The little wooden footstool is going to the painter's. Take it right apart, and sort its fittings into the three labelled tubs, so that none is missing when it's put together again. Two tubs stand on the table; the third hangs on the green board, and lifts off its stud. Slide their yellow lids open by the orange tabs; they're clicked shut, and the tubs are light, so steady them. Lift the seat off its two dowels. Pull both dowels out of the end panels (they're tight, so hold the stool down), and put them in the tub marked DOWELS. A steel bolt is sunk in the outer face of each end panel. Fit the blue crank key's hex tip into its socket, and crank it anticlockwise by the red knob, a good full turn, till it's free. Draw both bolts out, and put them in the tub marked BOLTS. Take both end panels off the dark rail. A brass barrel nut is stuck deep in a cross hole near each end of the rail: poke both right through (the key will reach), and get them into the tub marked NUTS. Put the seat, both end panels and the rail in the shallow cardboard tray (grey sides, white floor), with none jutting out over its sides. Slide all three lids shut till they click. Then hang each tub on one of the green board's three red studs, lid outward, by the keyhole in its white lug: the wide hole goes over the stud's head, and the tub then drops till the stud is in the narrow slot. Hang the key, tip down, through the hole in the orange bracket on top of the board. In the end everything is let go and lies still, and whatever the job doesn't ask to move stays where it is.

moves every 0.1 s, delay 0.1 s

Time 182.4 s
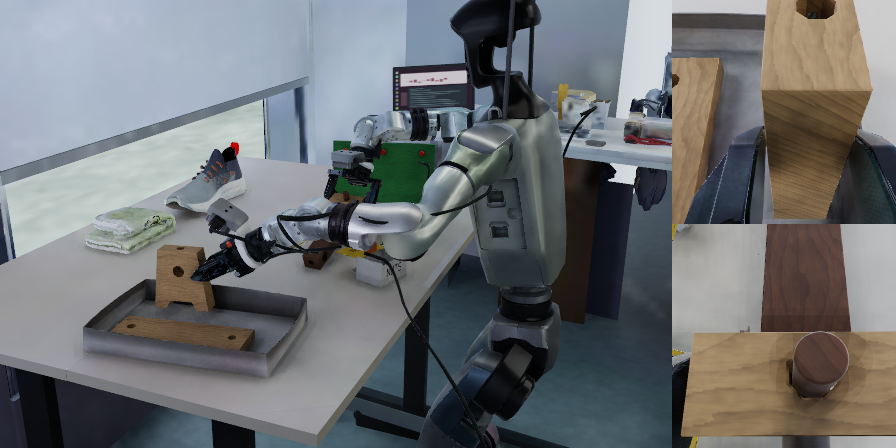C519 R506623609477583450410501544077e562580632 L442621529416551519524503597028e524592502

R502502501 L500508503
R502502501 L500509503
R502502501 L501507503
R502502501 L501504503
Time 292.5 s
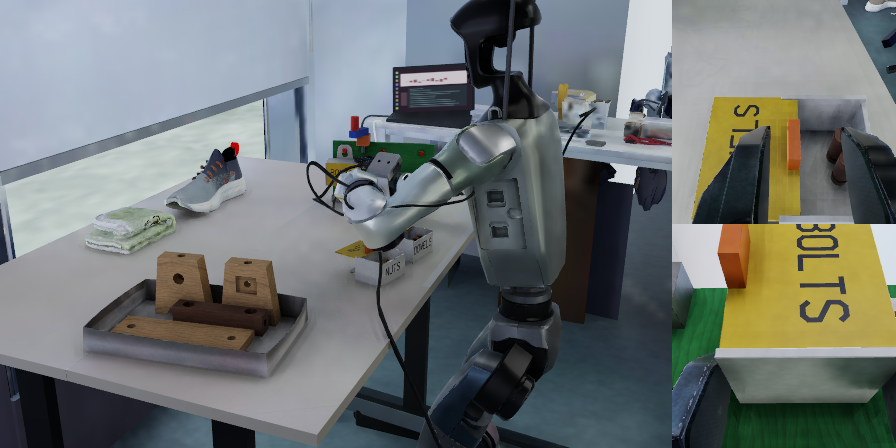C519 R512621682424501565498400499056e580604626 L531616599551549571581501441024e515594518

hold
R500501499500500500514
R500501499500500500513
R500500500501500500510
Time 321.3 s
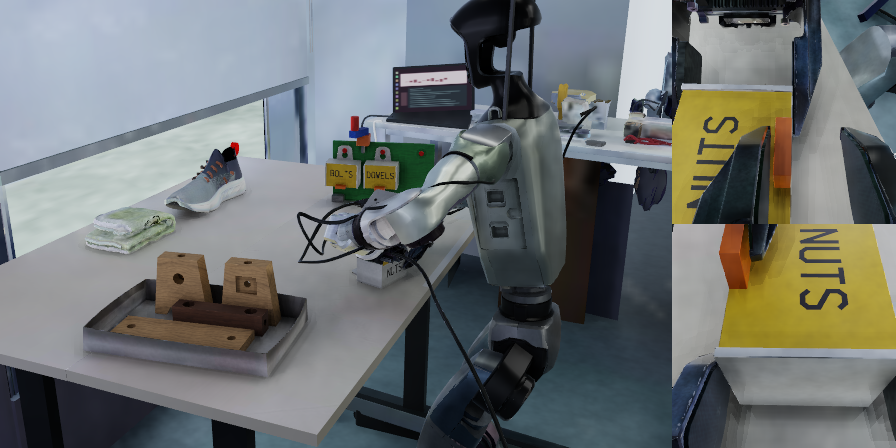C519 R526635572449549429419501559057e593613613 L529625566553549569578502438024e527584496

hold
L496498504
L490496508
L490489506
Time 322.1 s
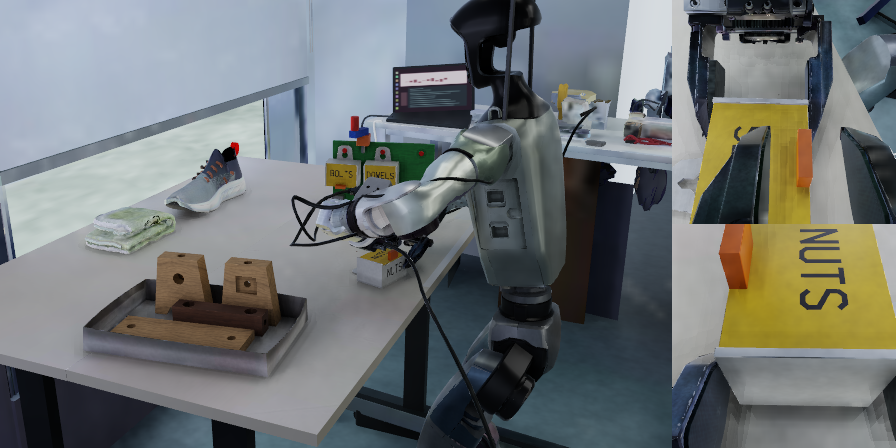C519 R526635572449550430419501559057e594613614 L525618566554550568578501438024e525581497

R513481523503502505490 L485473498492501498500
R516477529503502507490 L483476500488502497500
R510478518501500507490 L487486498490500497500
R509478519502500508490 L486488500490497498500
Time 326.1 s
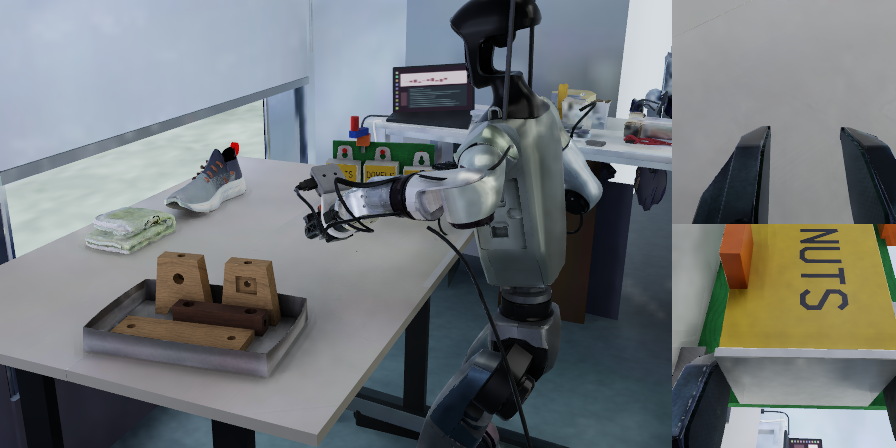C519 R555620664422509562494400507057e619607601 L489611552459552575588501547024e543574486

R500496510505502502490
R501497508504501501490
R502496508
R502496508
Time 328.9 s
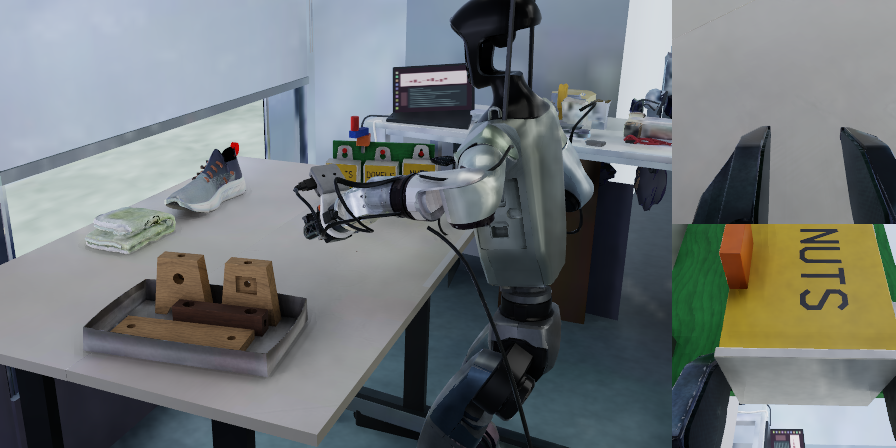C519 R555618672424505565495400501057e617607606 L489611551459552574588502548024e543574486

R503498502
R501497503
R499498503
R498499503
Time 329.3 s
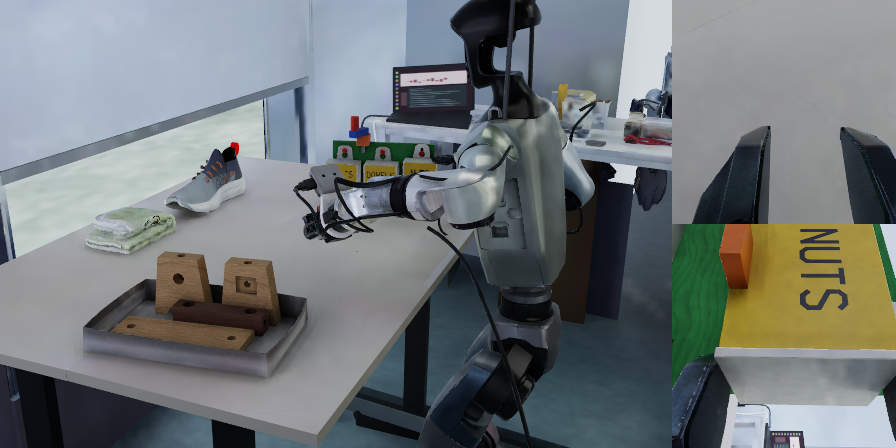C519 R556618672423505564495400501057e617607606 L489611551459552574588502548024e543574486

R497501504
R499503503
R500504503
R501503501
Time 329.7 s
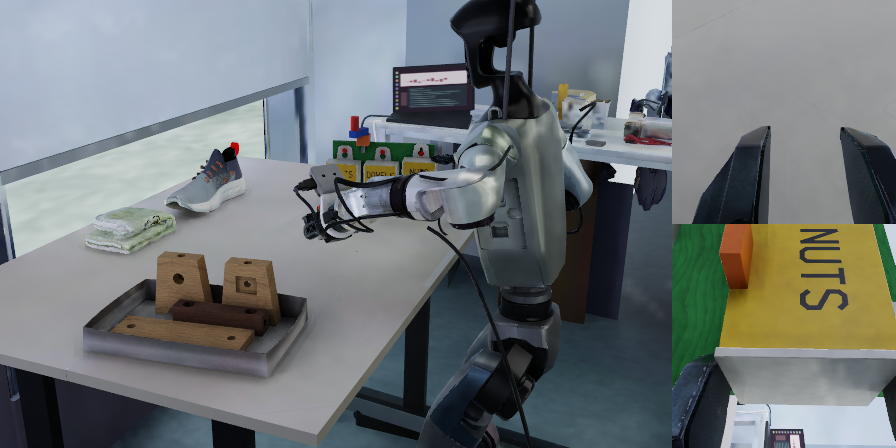C519 R555618673424505565495400501057e616607607 L489611551459552574588502548024e543574486

R502503501
R502500501
R503499502
R501498502
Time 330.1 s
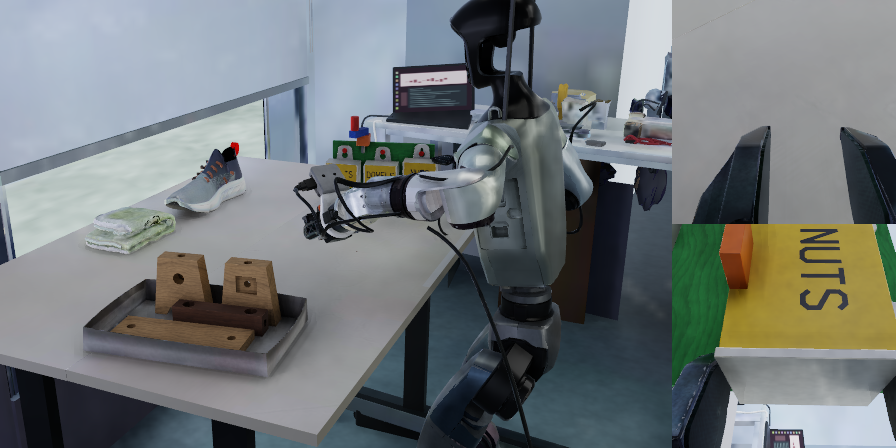C519 R556618673424504565495400501057e617607607 L489611551459552574588502548024e543574486

R499499503
R499500502
R499501503
R500506502
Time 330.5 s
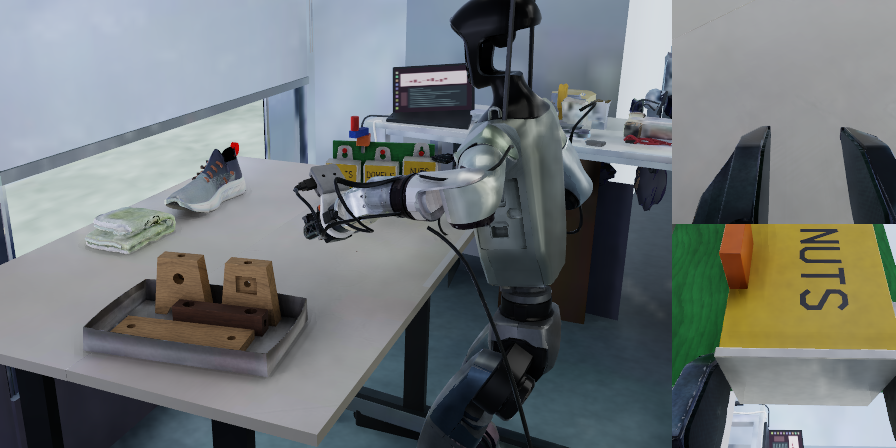C519 R556617674424504564495400501057e617607608 L489611551459552574588502548024e543574486

R500508501
R501508501
R501509501
R501510500
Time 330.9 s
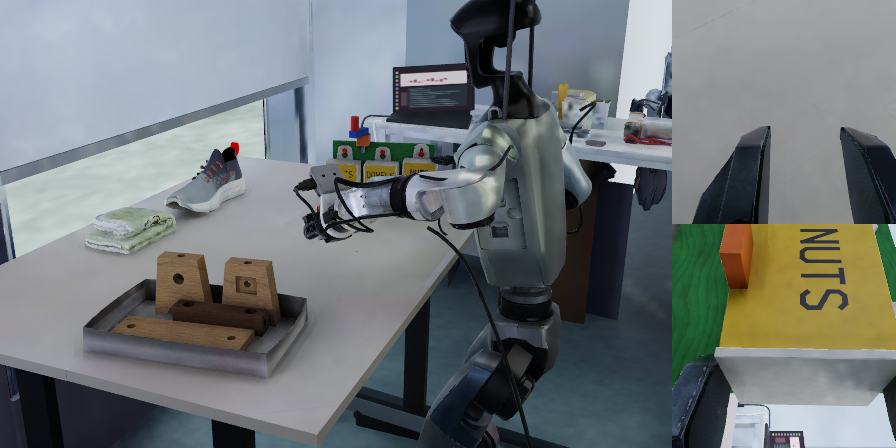C519 R556619674423504564496400501057e616607608 L489611551459552574588502548024e543574486

R501509500
R501507500
R500505500
R500504500
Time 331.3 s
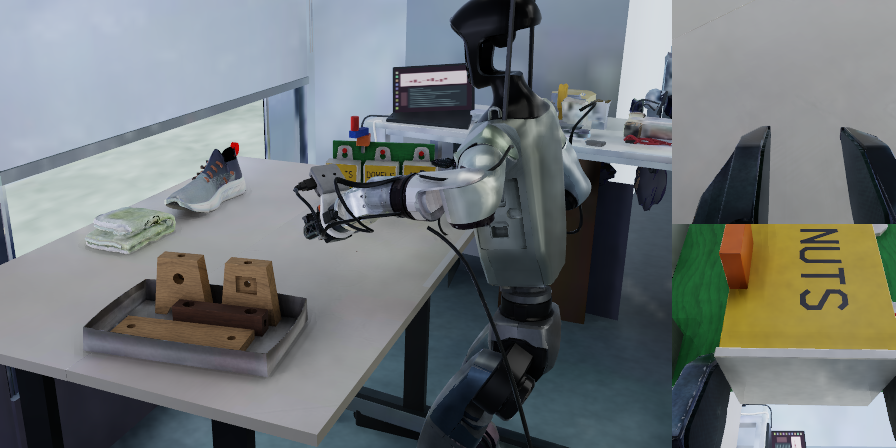C519 R556620674423504564496400501057e616607608 L489611551459552574588502548024e543574486

R500504500
R500502501
hold
hold
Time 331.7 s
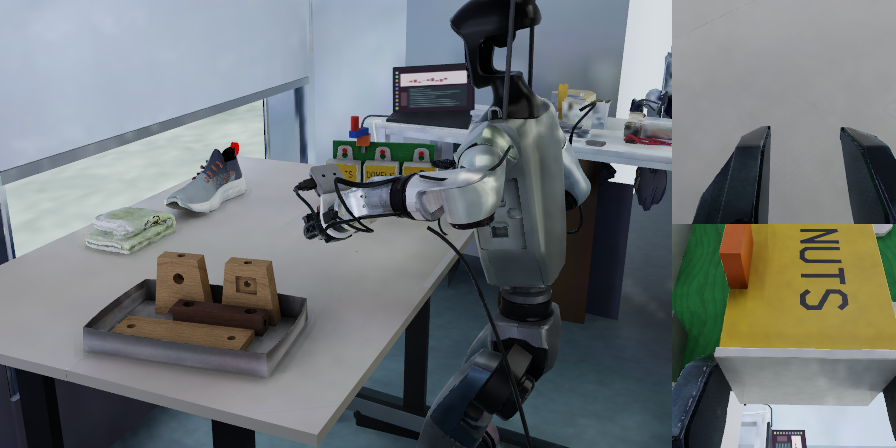C519 R556621674424504564495400501057e616607608 L489611551459552574588502548024e543574486

hold
R500501500500500499514
R500501500500500499512
R500501500500500499510
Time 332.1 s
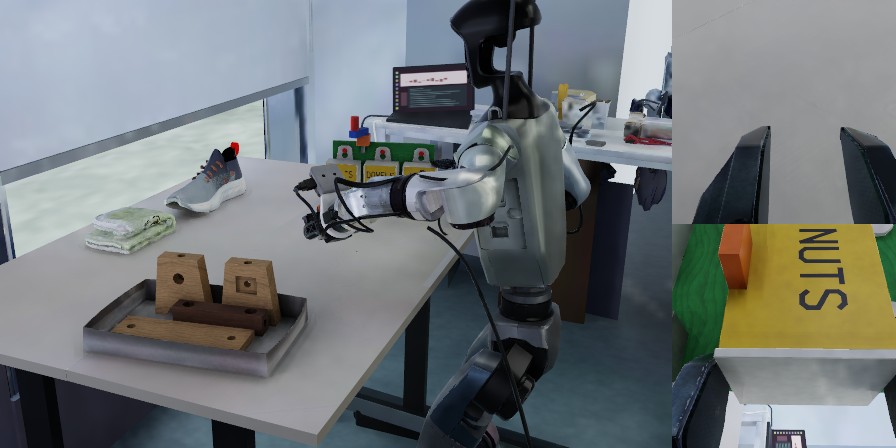C519 R556621674424504565495400501062e616607608 L489611551459552574588502548024e543574486

hold
hold
hold
R504500494
R509500488
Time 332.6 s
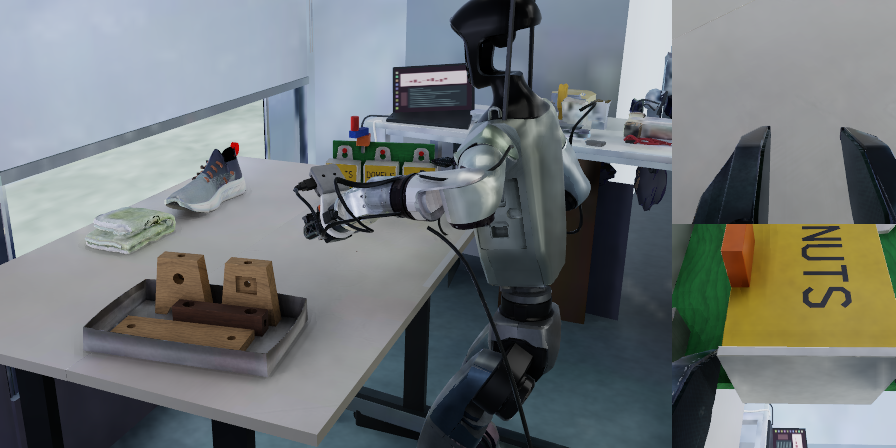C519 R556621674424505565495400501067e616607607 L489611551459552574588502548024e543574486

R513499481
R514497479
R509495485
R504492487
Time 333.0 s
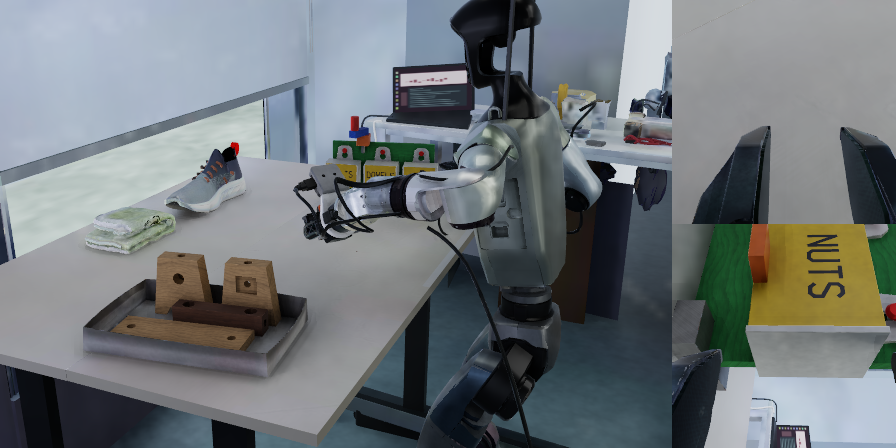C519 R560622668424506565494400502067e620606602 L489611551459552574588502548024e543574486

R503492486
R504493486
R502495491
R501496492
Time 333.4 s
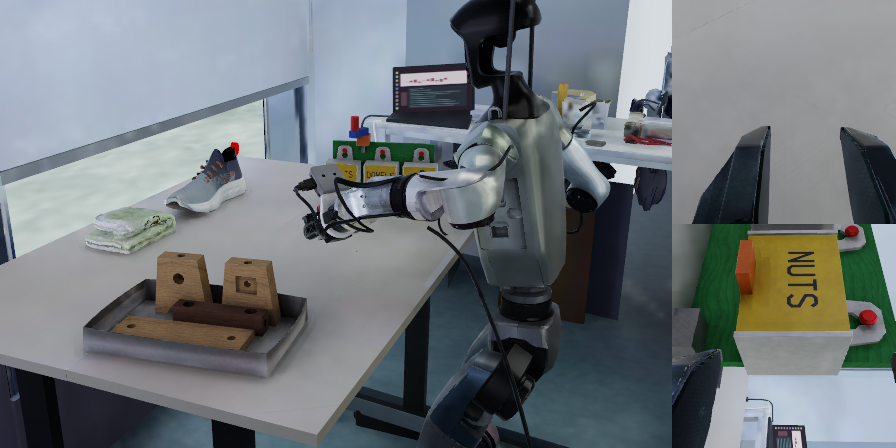C519 R561619663424504565495400501067e622605598 L489611551459552574588502548024e543574486

R502497492
R502497491
R502497492
R502498491
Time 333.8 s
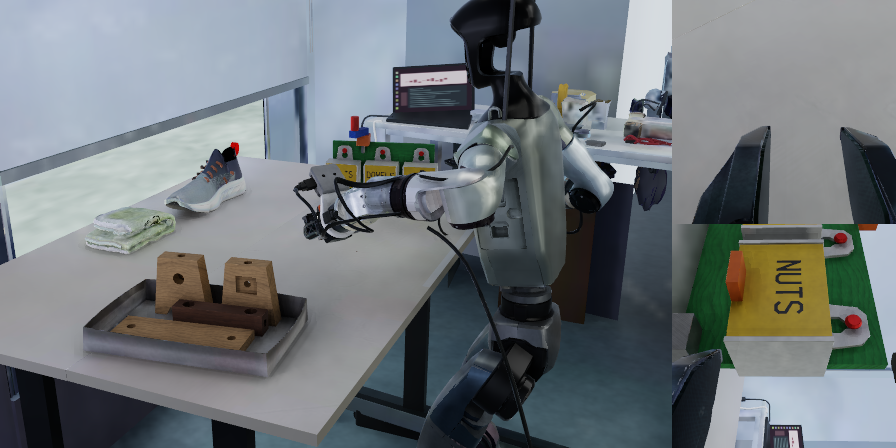C519 R562618661424504565496400501067e623605596 L489611551459552574588502548024e543574486

R502498491
R501499494
R501500497
R501502498
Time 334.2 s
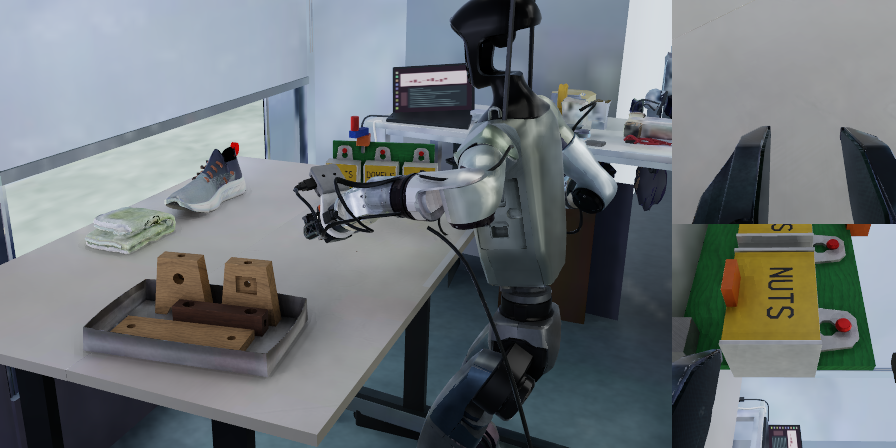C519 R562617659424504565496400501067e623604594 L489611551459552574588502548024e543574486

R501502498
R501502498
R501501498
hold
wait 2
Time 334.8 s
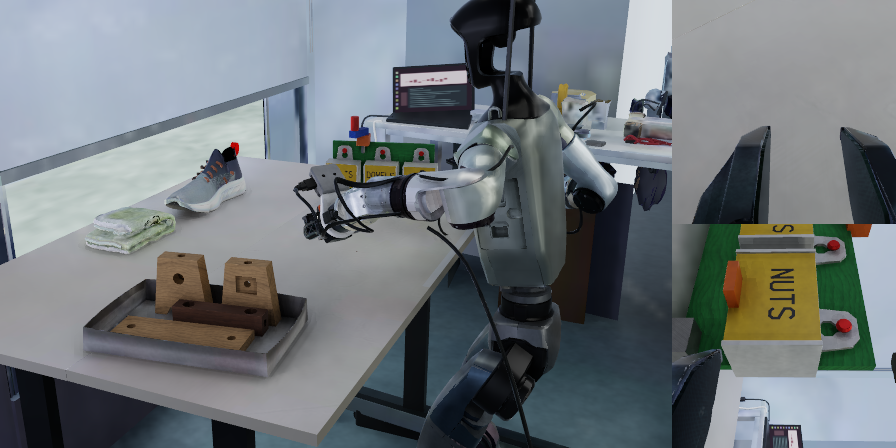C519 R562617658424504565495400501067e624604593 L489611551459552574588502548024e543574486

hold
hold
hold
hold
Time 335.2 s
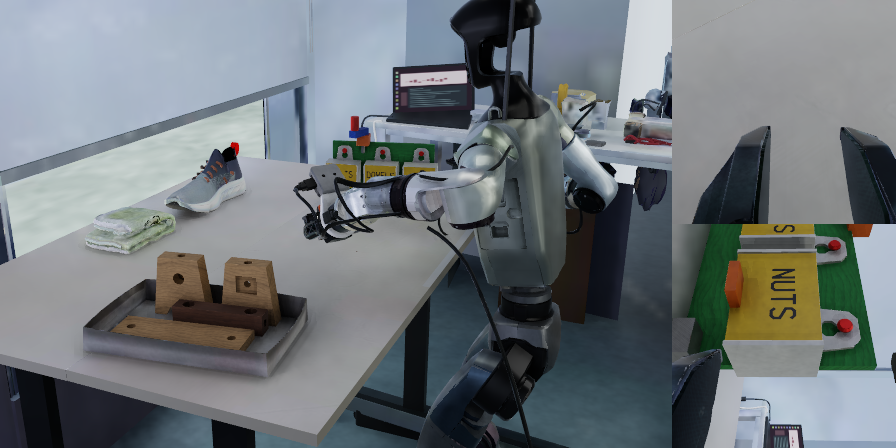C519 R562617658424504565495400501067e624604593 L489611551459552574588502548024e543574486

hold
hold
hold
hold
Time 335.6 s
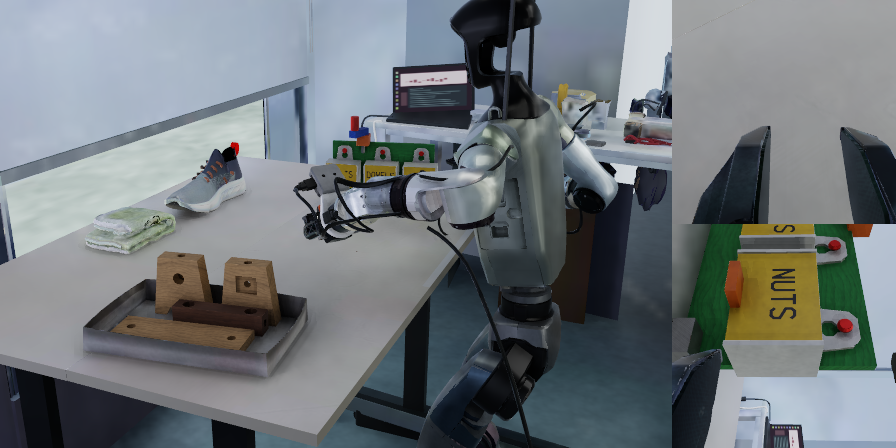C519 R562617658424504565495400501067e624604593 L489611551459552574588502548024e543574486

hold
hold
hold
hold
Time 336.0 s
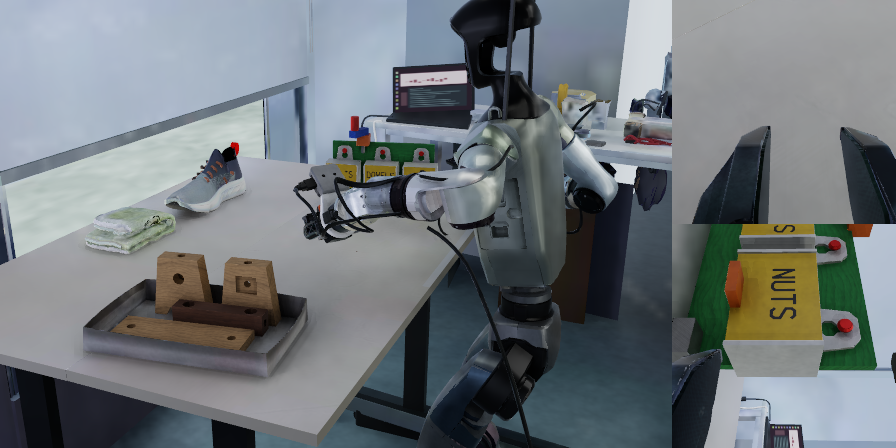C519 R562617658424504565495400501067e624604593 L489611551459552574588502548024e543574486

done
